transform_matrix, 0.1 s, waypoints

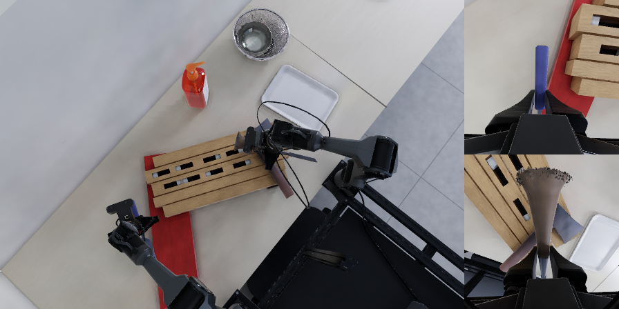R 270 -183 167, 7 1 -100, 46 -89 2, 25. L 445 289 109, 16 -7 -99, -48 -88 -1, 20. Camera 201 88 1340, 13 -15 -98, -76 -65 0
right matrix: 0.885 0.461 0.066 0.270 0.462 -0.887 0.009 -0.183 0.063 0.022 -0.998 0.167; gripper: 0.025
left matrix: 0.865 -0.476 0.157 0.445 -0.471 -0.879 -0.069 0.289 0.171 -0.015 -0.985 0.109; gripper: 0.020

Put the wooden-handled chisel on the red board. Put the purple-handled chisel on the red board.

right matrix: 0.847 0.526 0.076 0.257 0.527 -0.850 0.014 -0.126 0.073 0.028 -0.997 0.164; gripper: 0.000
left matrix: 0.871 -0.455 0.185 0.438 -0.449 -0.891 -0.074 0.331 0.198 -0.018 -0.980 0.085; gripper: 0.000
